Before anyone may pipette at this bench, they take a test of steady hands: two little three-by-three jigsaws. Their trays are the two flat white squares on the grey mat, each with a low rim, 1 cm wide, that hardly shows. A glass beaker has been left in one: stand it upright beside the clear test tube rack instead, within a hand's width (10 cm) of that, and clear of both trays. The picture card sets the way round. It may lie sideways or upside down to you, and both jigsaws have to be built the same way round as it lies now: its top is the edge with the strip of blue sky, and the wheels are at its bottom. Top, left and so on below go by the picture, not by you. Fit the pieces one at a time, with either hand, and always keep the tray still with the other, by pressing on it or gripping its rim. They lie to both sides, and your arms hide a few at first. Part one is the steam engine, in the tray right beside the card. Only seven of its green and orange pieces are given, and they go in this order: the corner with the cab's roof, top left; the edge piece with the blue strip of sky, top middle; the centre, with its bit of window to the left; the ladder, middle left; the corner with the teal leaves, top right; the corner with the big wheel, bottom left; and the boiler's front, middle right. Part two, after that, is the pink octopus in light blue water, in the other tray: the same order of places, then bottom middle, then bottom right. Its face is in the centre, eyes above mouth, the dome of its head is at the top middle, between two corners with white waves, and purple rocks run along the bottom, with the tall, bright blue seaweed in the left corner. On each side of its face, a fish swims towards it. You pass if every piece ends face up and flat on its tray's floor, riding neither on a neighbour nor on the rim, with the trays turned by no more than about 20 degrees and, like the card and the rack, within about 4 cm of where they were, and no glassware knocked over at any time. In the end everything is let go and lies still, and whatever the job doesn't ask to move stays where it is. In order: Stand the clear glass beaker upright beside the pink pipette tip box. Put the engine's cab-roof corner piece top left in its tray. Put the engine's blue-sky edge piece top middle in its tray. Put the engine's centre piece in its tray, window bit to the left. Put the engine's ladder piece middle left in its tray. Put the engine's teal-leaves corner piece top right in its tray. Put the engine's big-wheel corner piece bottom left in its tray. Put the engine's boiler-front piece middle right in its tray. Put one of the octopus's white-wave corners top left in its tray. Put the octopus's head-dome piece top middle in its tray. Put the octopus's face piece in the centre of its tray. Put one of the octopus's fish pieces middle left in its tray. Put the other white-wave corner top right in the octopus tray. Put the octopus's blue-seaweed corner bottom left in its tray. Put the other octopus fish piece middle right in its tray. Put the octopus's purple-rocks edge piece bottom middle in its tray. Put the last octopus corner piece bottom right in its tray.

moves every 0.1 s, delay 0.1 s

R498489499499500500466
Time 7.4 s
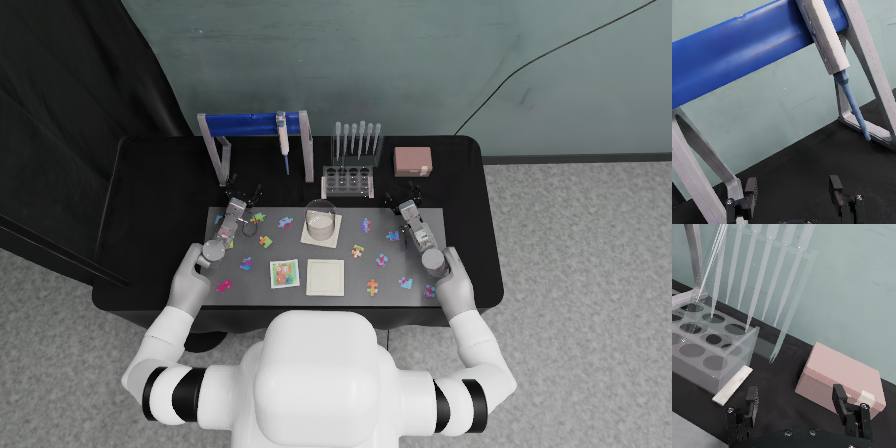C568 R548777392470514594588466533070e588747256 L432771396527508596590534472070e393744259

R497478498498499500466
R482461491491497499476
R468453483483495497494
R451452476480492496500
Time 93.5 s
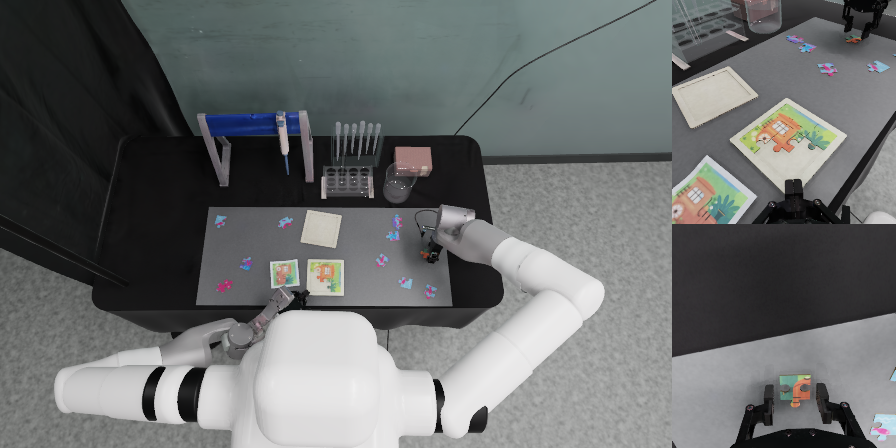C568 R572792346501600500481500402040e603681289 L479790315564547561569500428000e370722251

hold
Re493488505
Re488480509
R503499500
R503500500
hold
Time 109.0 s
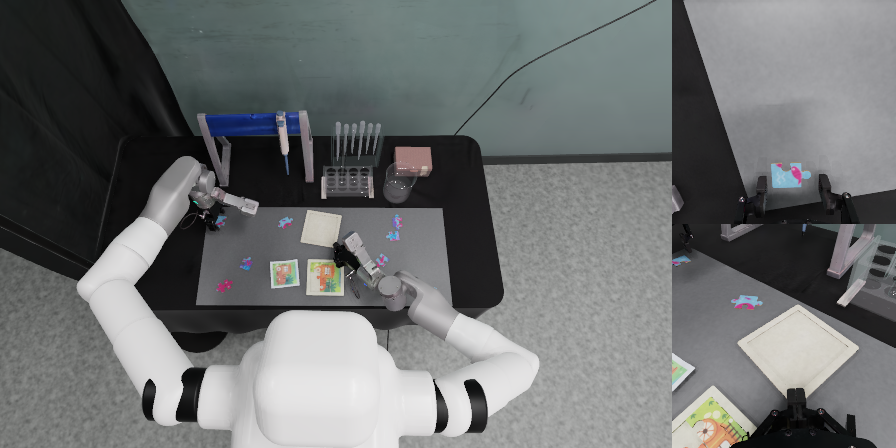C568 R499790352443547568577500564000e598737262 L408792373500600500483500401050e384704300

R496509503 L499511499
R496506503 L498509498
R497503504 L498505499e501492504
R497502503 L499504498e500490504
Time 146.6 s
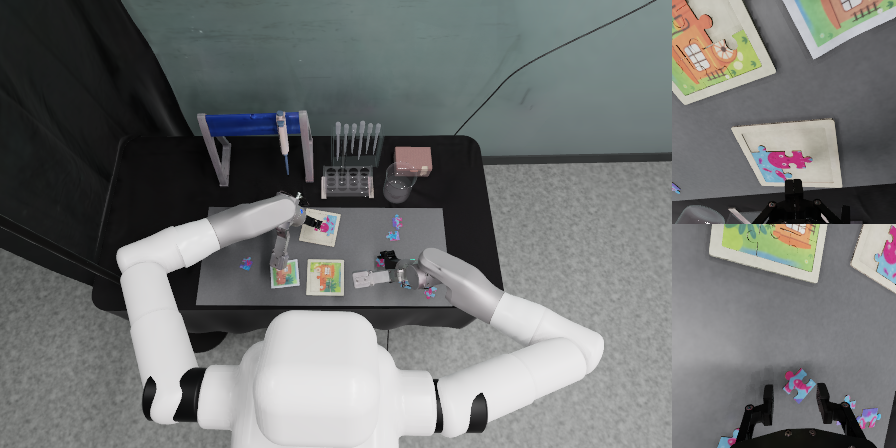C568 R536788333472591531475462589041e614704268 L483785366533592522409524533000e397705309

R543494485495463478500 L490502493489460479500
R543495485493462480500 L492501493489462477500
R544495485491461483500 L492502493487463476500
R544496484489461484500 L492502493486464475500e481511473
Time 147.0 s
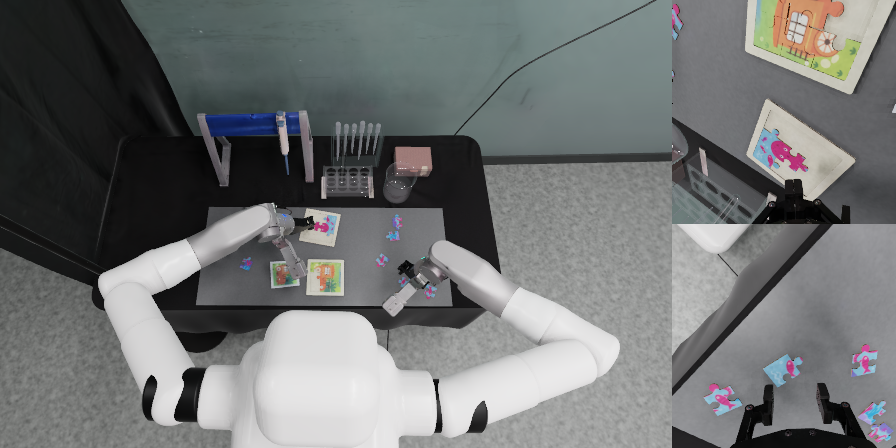C568 R555787323490599509423487563041e616697266 L481785364546583531420554474000e387712298

R539504488494477491500 L492501494485465475500e483510474
R532512490499492498500 L490502494483466475500
R521514491 L491502494482468473500
R508513494 L491502494481469472500
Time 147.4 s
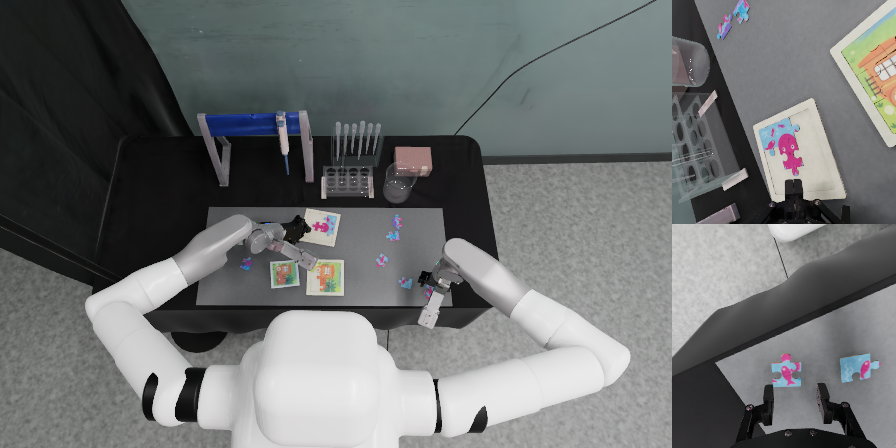C568 R570790318500600500409500541041e617695263 L479785362558572539469563429000e380717288

R499506499 L491502494479470471500
R498501500 L491502494479471471500
R496499501 L491503494478473470500
R496499501e499495504 L492504493477475469500
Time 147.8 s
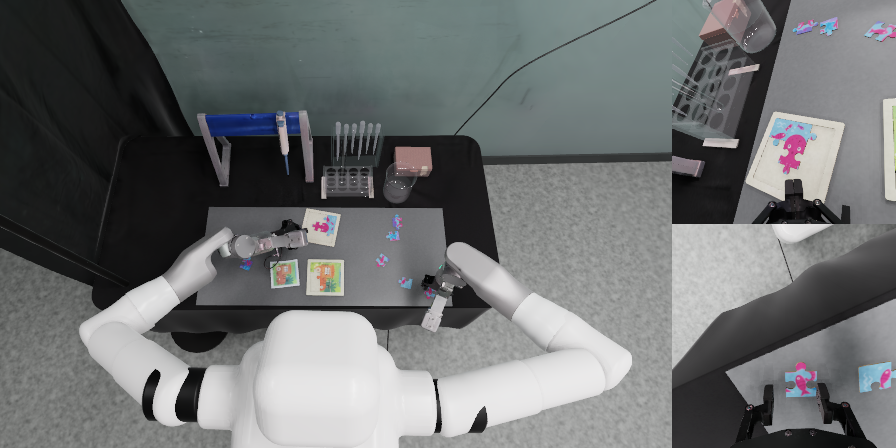C568 R572793316500600499409500541041e618695261 L476784361568558545527537411000e377723277

R497499501e499495504 L489508494481481475500
R499498502 L488513493486487482500e498504486
R498499501 L491515496493493491500e499501494
L494516497498498498500
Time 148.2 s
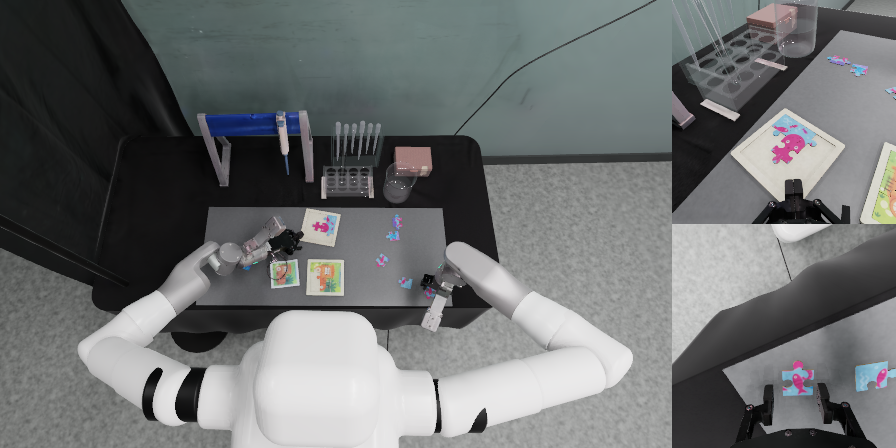C568 R571792317500600500408500540041e618694262 L473787359573547549555502417000e376726270

L498509498
L500503499
hold
hold
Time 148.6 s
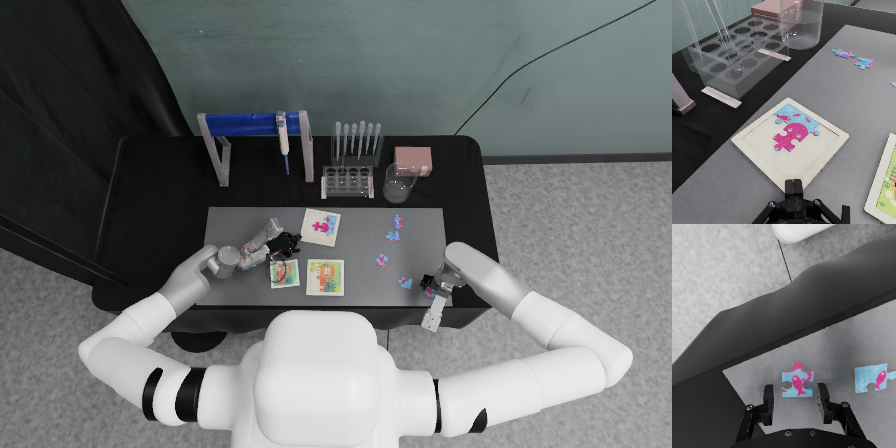C568 R571793317500600500408500539041e617694263 L472790358573547550556500417000e377727269

R499505500500501500495 L502503501
R498511501500502500495 L504507502
R500511500 L504508502
R501508499 L503507502
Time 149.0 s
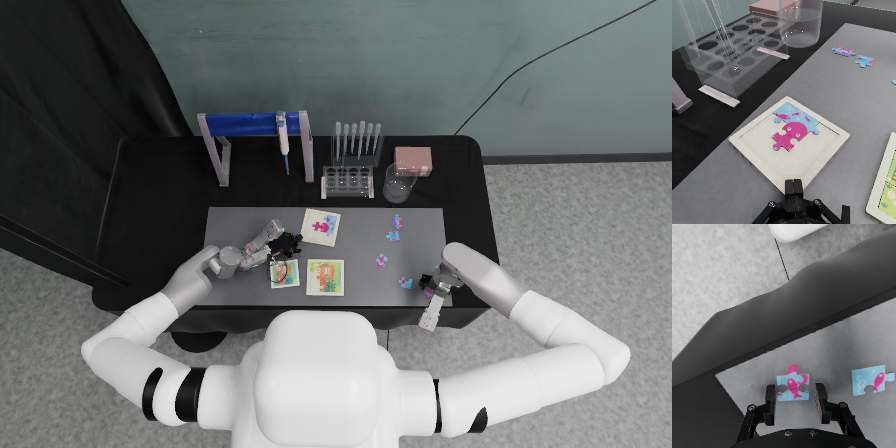C568 R570795317499600500409499541037e617694264 L473792358573547550556500417000e378728270

R502505499 L502505502
R502504499 L502503502
R502503499500500499486 L501502501
R501502499500500499486 L499503500
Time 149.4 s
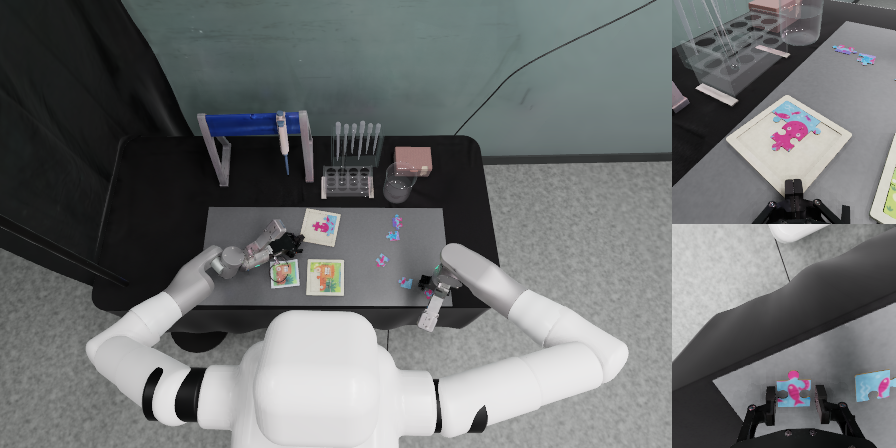C568 R570796317500600500409500541035e617695264 L474794359573547550556500417000e379729270

R501501499500500500490 L499503499
R501500499499500500494 L499503499
R501500499499500500494 L499503499
R501500500500500500494 L499503499
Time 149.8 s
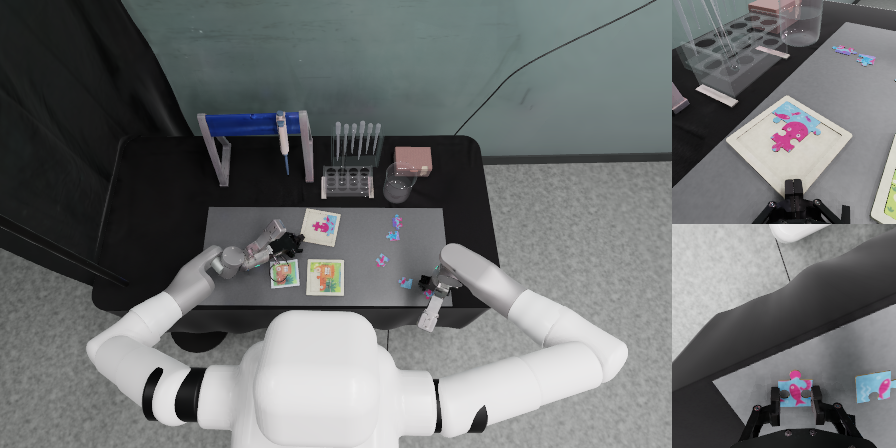C568 R570796317500600500409500541028e617695265 L474794359573546550556500417000e379729270

R501500500500500500505 L499503499
L499503499
L499502499
L499502499
L499502499
L499502499
L499502499
L499502499
L499502499
L499502499
L499502499
R494492504 L499501500
R488483508 L500500500
R465484525503497500500
R447490537504495500500
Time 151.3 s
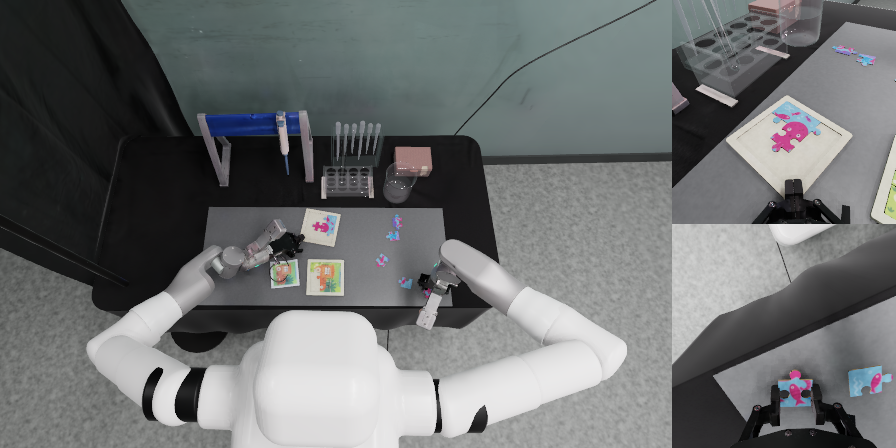C568 R566793320501600499409501541028e614696271 L474794359573546550556500417000e379729271

R438495542503493500500
R440497543503494500500e460500558
R439498542504494500500e454495555
R442497542504494499500
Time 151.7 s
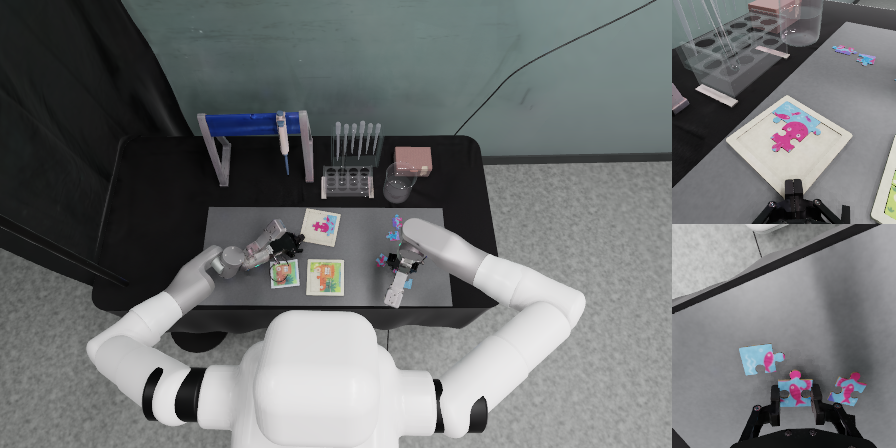C568 R545792335500600502406500534028e603698289 L474794359573546550556500417000e379729271

R441498541503494499500
R441498542503494499500
R439498541503494500500e437493534
R439499540503495500500e433491529
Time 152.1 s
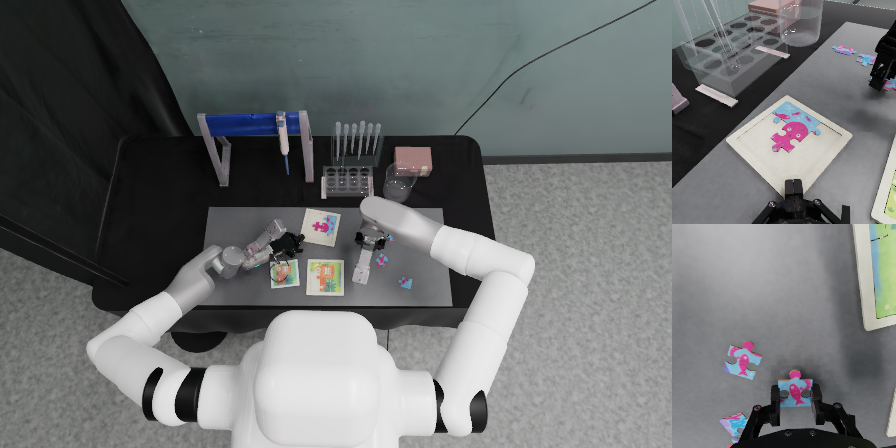C568 R519792353500600505403499526028e579698307 L474794359573546550556500417000e379729271

R443497543504494498500
R442497541504494498500
R447500534502497499500
R453501529
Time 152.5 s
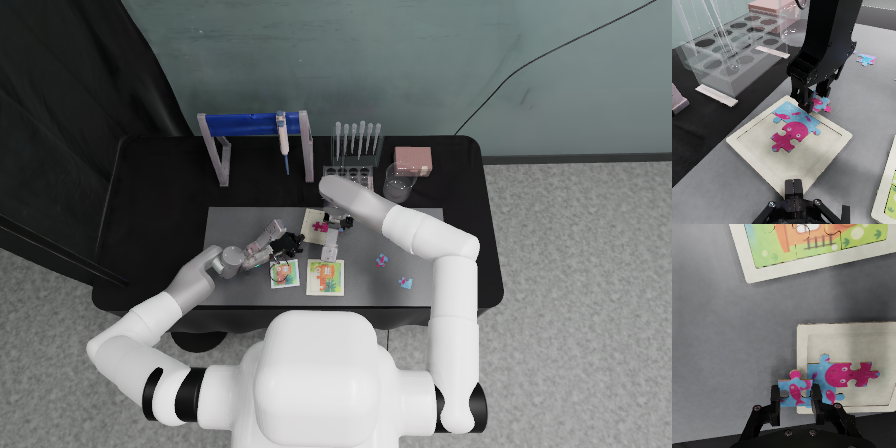C568 R500791369503600510402501519028e556698314 L474794359573546550556500417000e379729271

R471506519
R483509509
R494507503
R497502501
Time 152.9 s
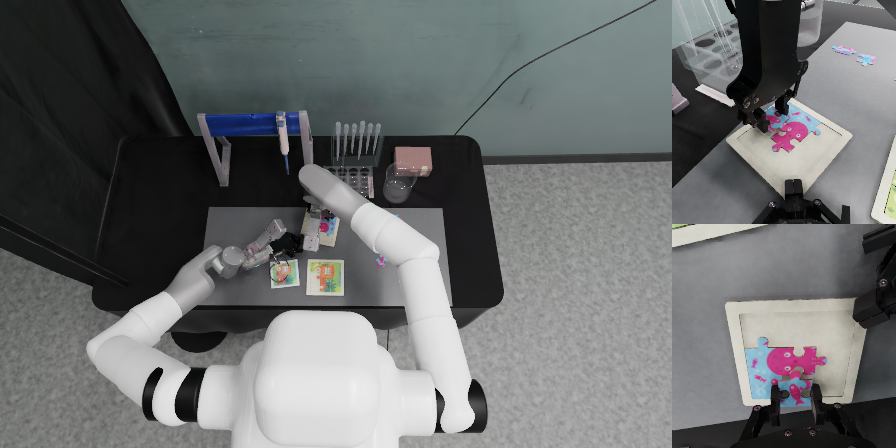C568 R490794376502600510402500519028e538702314 L474794359573546550556500417000e379729271

hold
hold
R498500499
R498500499
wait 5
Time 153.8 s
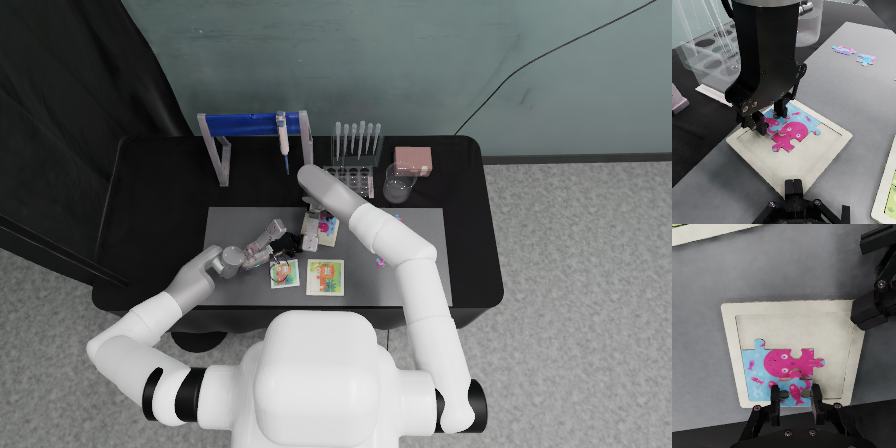C568 R490794376502599510402501519028e537703313 L474794359573546550556500417000e379729271

R500501500
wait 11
R500501500500500500514
R500501500500500500508
R500500500500500500505
hold
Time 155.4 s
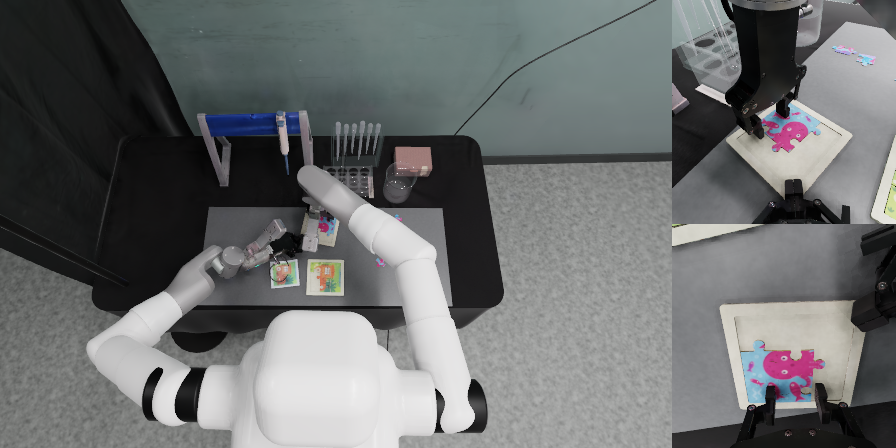C568 R490794376502599510402501519037e537703313 L474794359573546550556500417000e379729271

hold
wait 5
R504491497500500500515
R509482493500500500515
R528480480499500501510
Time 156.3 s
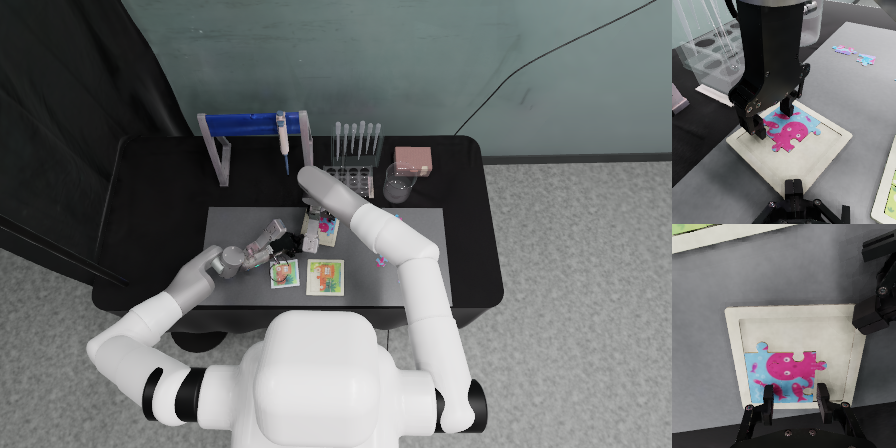C568 R491793374503599510402501519045e542702314 L474794359573546550556500417000e379729271

R544485467498501501500
R554492460497501501500
R552496458497500501500e563476490
R554499458497501501500e558474485
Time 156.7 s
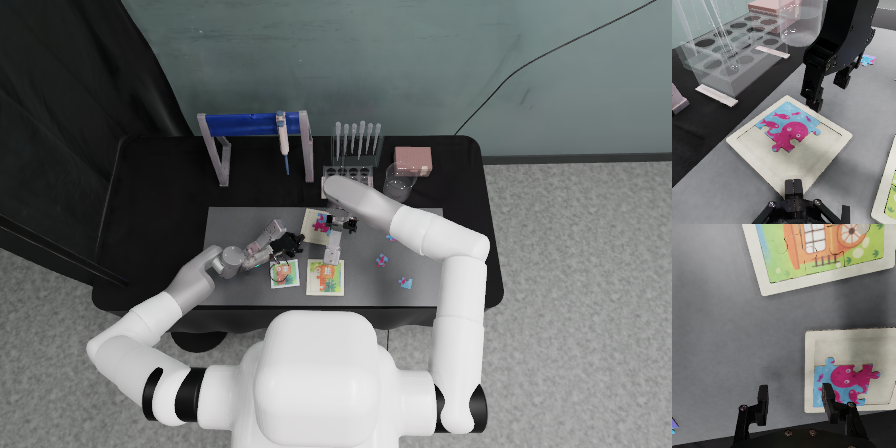C568 R507788361501600507402500521051e566695313 L474794359573546550556500417000e379729271

R556498459498501500500
R556499458497501500500
R554499457497501500500
R554499458497502500500
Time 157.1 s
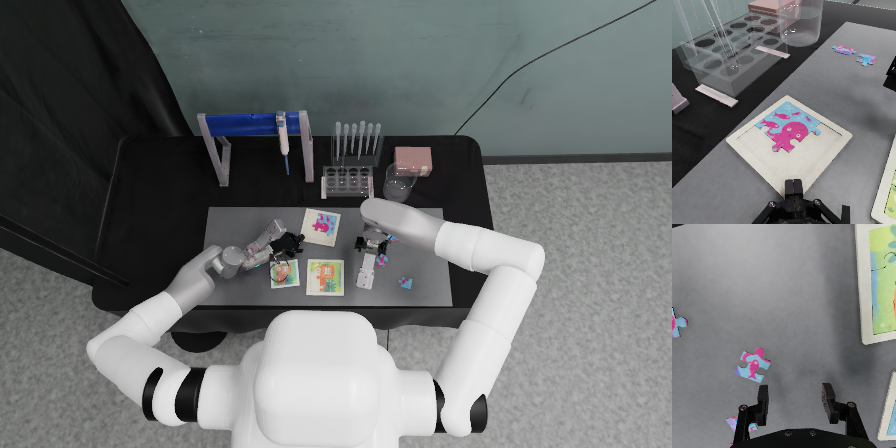C568 R528788343501600503402500522051e588688303 L474794359573546550556500417000e379729271

R553499458497502501500e545485462
R546504463e536488465
R540508469
R523511480
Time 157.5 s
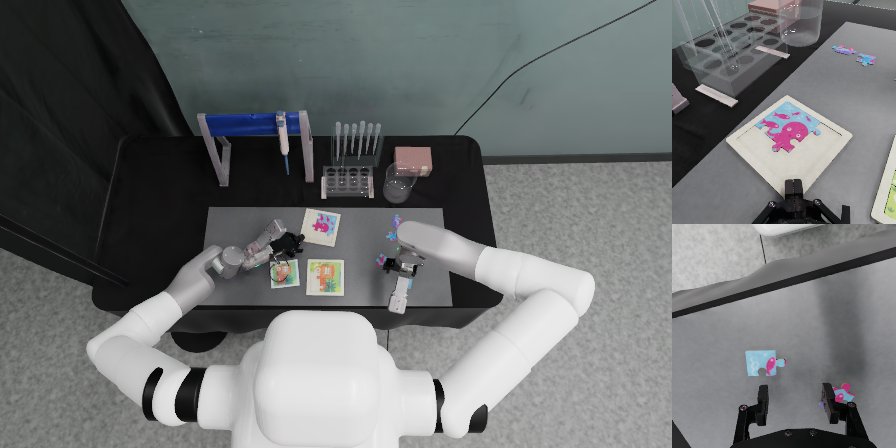C568 R548789328500600501403500524051e603684290 L474794359573546550556500417000e379729271

R511512490
R503508496
R502504497
hold
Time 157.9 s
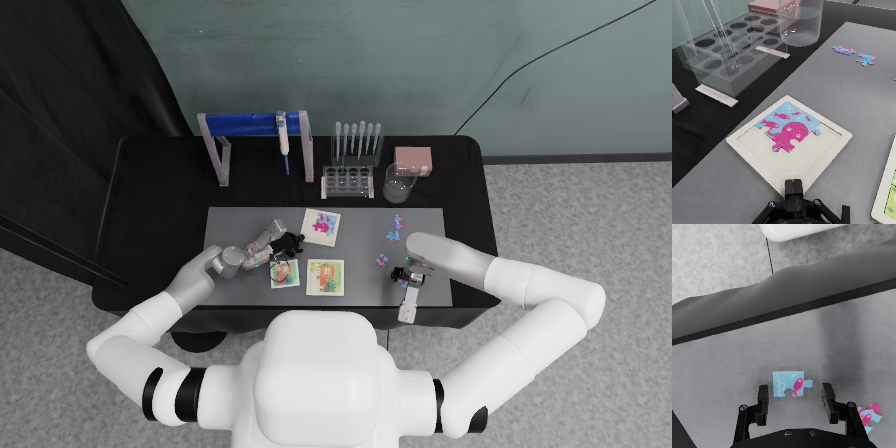C568 R552792324500600500403500524051e607685285 L474794359573546550556500417000e379729271

hold
R501506500500501500495
R500511500500501500495
R500510499
R500507498
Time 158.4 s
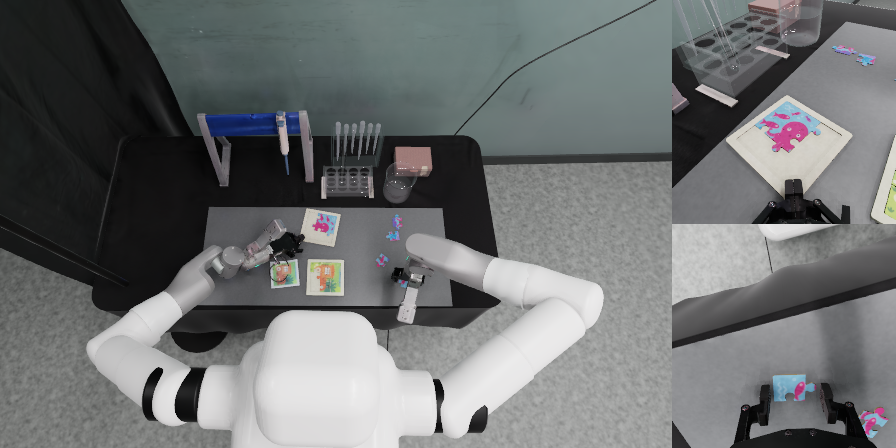C568 R552795324500600500403500525047e607686286 L474794359573546550556500417000e379729271

R500505499
R500503499
R500502500499500500486
R500502500499500500486
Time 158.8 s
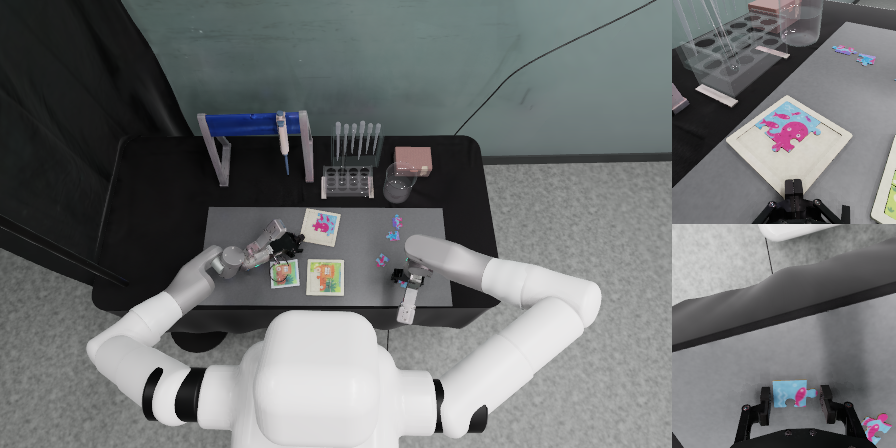C568 R552796324500600500403500525044e606686286 L474794359573546550556500417000e379729271

R501501500500500499491e501505499
R501500499500500499494e502505498
R501501498500500500494
R501501498500500500494
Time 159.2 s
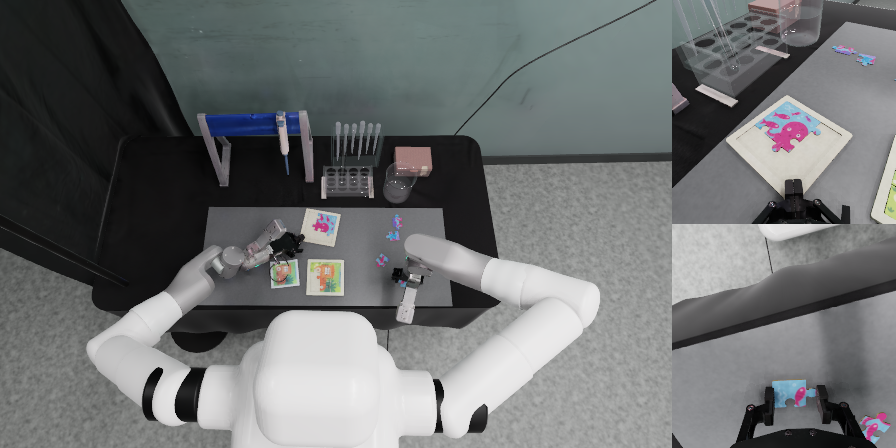C568 R552796324500600500403500525039e606687286 L474794359573546550556500417000e379729271

R501501498499500500504
hold
hold
hold
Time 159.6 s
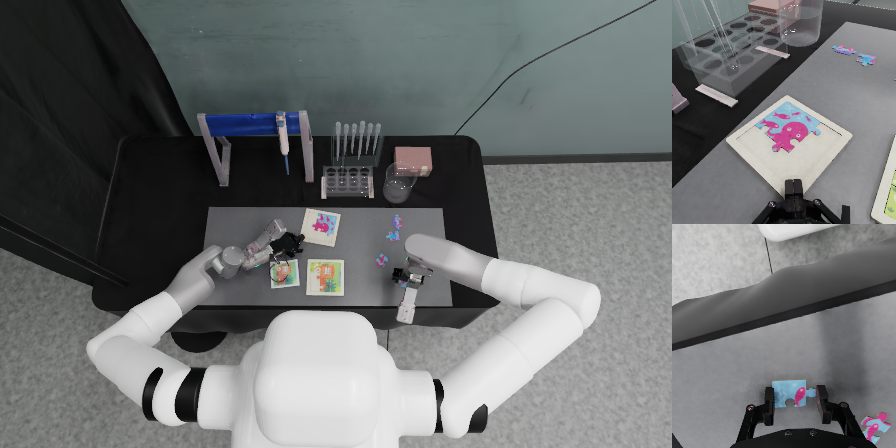C568 R552796324500600500403500525039e606687286 L474794359573546550556500417000e379729271

hold
R494493502
R489485506
R465485522
R447489534502498501500
R438495538502497500500
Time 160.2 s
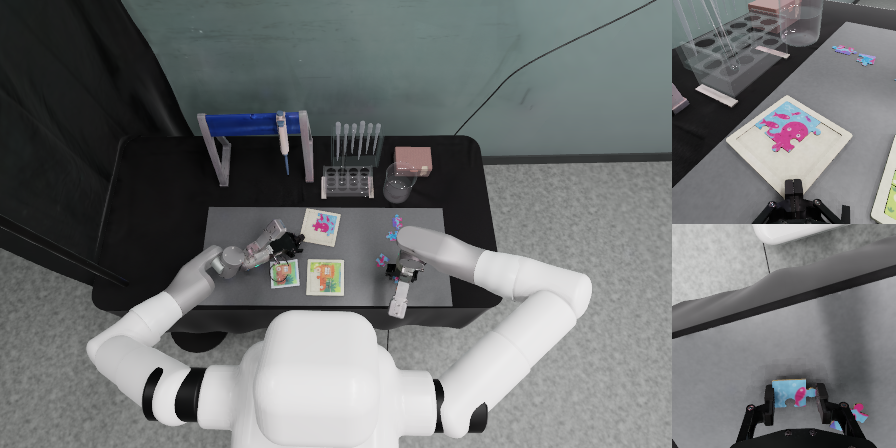C568 R544793328500600498403501525039e601687292 L474794359573546550556500417000e379729271

R439498536
R438498536501498501500
R438498537e440501529
R438498536501499501500e436501524
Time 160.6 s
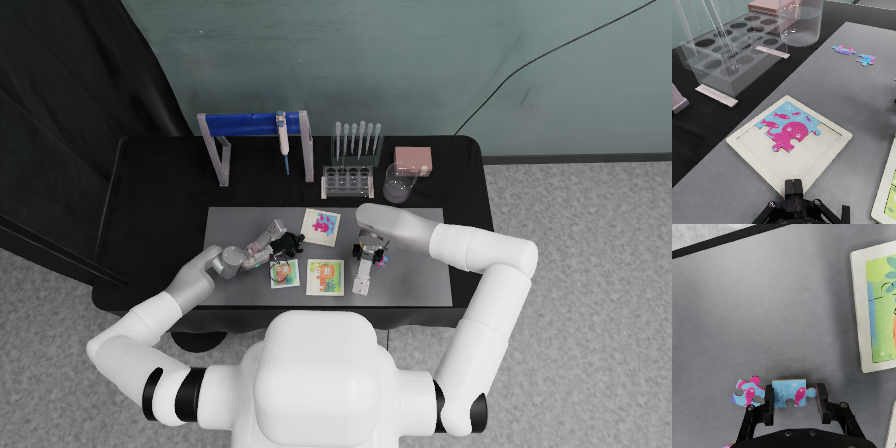C568 R520792342500600498403501523039e580690308 L474794359573546550556500417000e379729271

R440497537502498500500
R447498533
R452499527
R469503518
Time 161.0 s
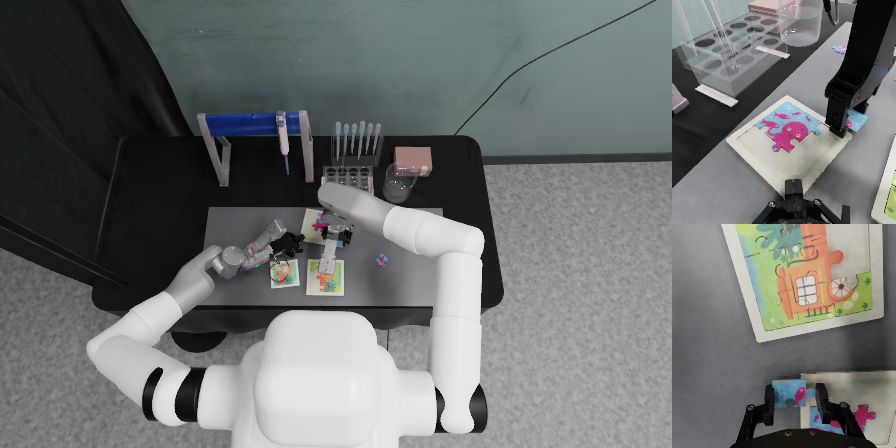C568 R499792356501600499402501521039e558692315 L474794359573546550556500417000e379729271

R482507510
R493505504
R497501501
R498498502
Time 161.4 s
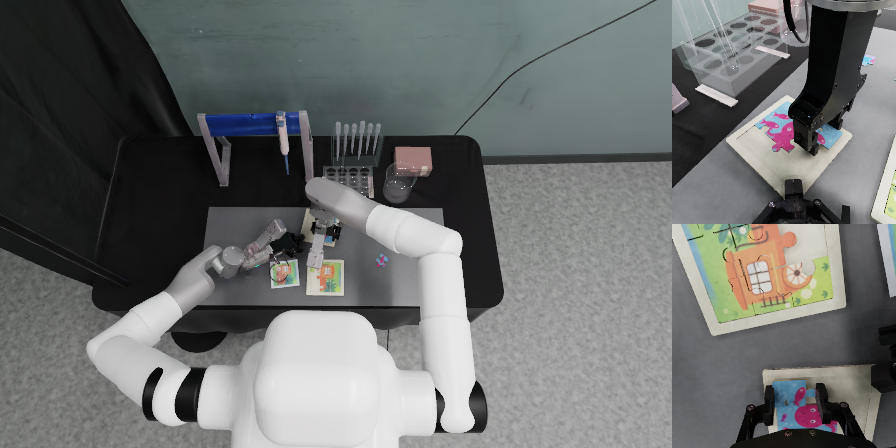C568 R493795359500600499402500521039e549696315 L474794359573546550556500417000e379729271

R498498502
R498498501
R498498501
R498498501
R499499501
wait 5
R500501500
R500502499
R500502499
R500502499
hold
R500501499
R500501499
R500501499
hold
hold
hold
hold
R501500500500499500514
R501500500500499500508
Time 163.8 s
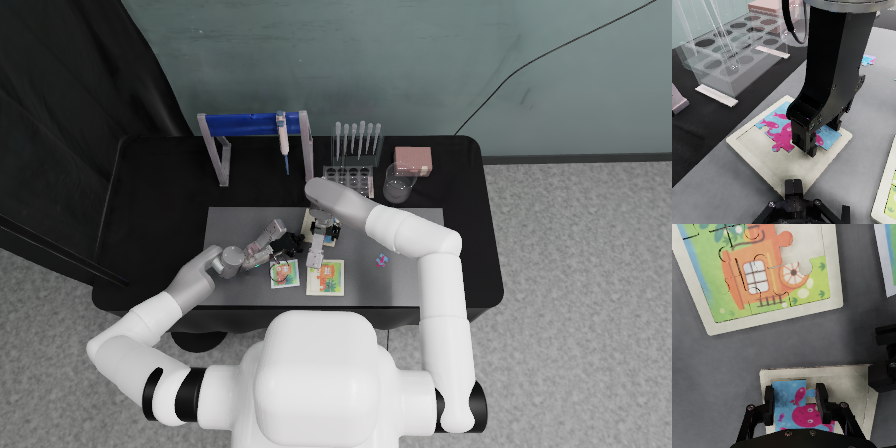C568 R493795359500600500402500521040e549696315 L474794359573546550556500417000e379729271

R500500500500500500505
hold
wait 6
R504492500500503500494
R508483500500506500494
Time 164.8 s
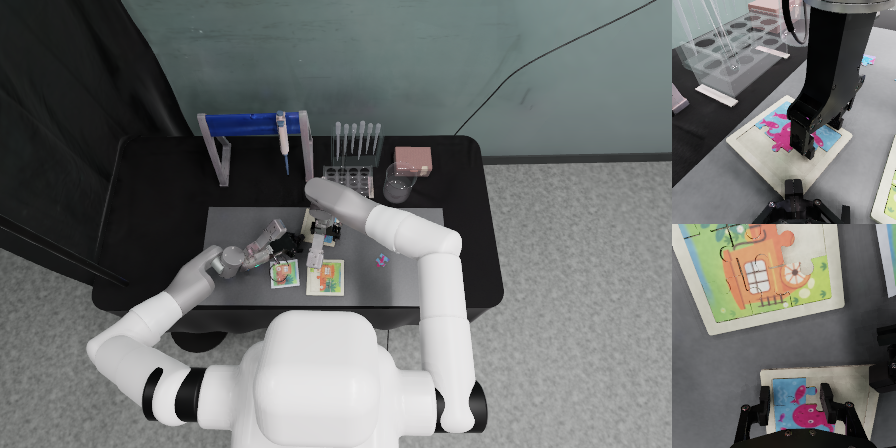C568 R493795359500600499402500521047e550695315 L474794359573546550556500417000e379729271

R527480504501519500495
R542482505501531500500
R553490504500537500500
R552495503500537500500e540486492
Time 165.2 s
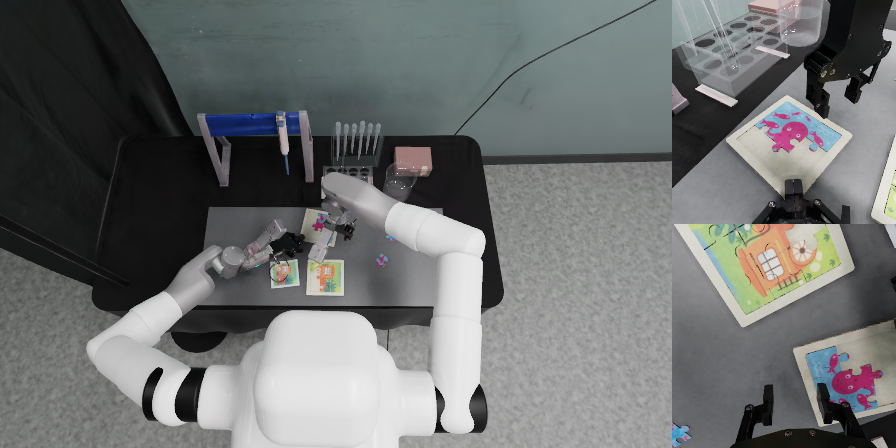C568 R505789359500600500415500552041e561691314 L474794359573546550556500417000e379729271

R553498503500537500500e537487490
R556498505501537499500
R556499504500538500500
R554499503500538500500
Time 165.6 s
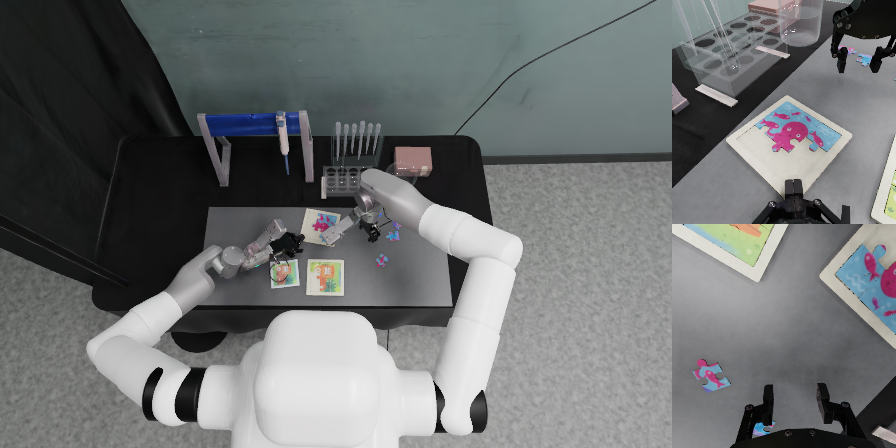C568 R526788360500600500455500589041e577688310 L474794359573546550556500417000e379729271

R546503503500527500500
R539509501500516501500
R524512500500507501500
R512513499
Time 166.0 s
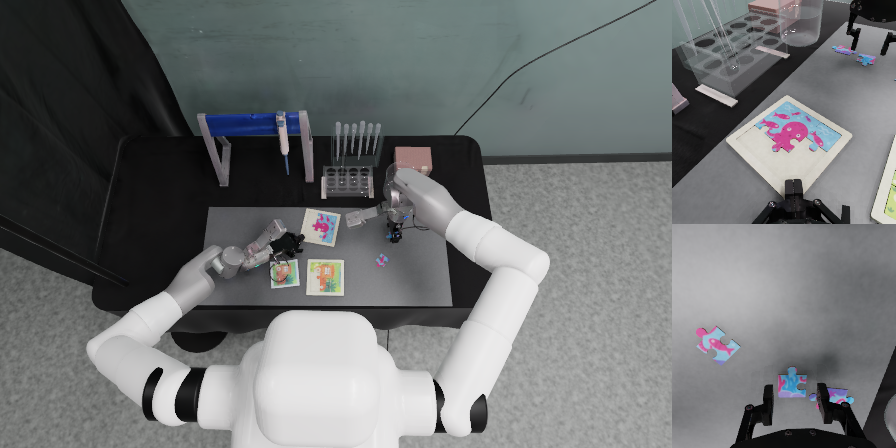C568 R544790361500600500487500599041e587689304 L474794359573546550556500417000e379729271

R503508499
R502503500e497498502
Re497496502
R501499502
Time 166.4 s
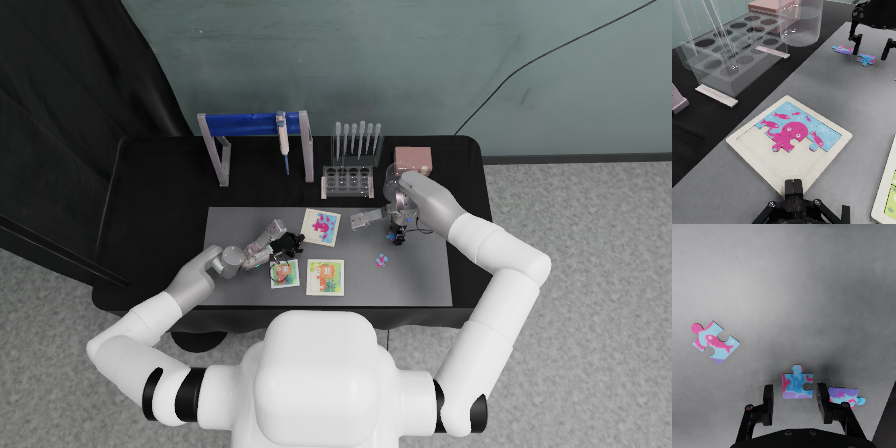C568 R545793360499600499488501599041e588691304 L474794359573546550556500417000e379729271

hold
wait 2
R500505501500500499494
R500510501500501499494
R500511499
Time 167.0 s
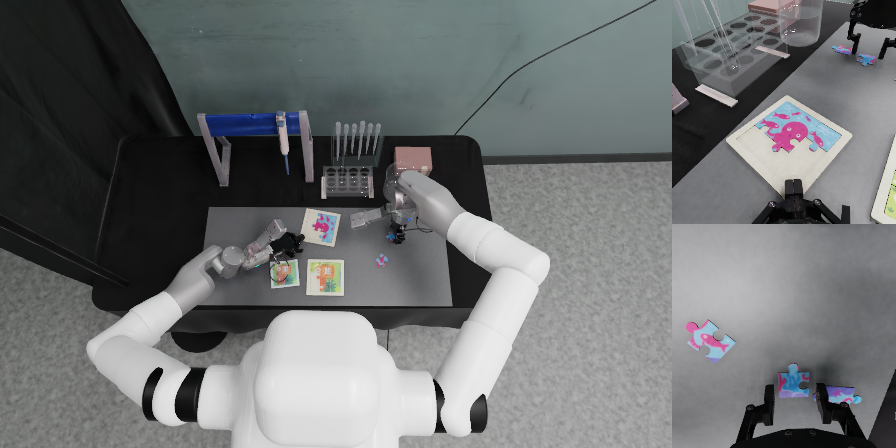C568 R545793361500600500488500599038e587690304 L474794359573546550556500417000e379729271

R501509498
R500506498
R500504498
R500503498499500500486
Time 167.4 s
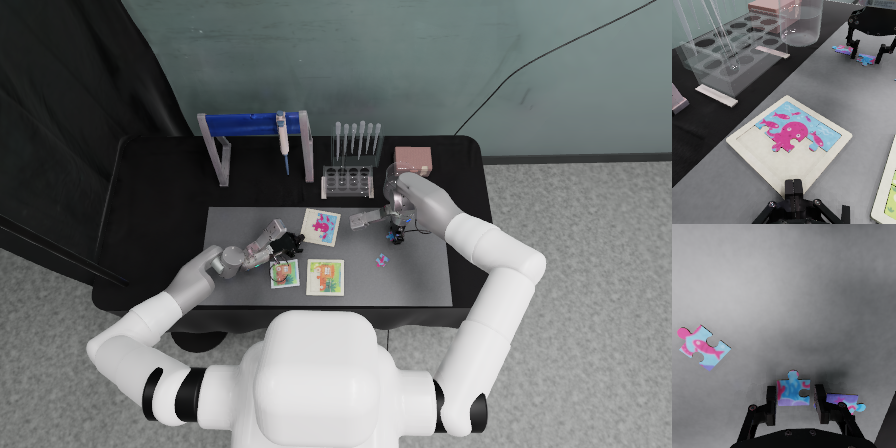C568 R545796361500600500489500599036e586692305 L474794359573546550556500417000e379729271

R500503499500500500486
R500502498500500500491
R500501497
R501501497
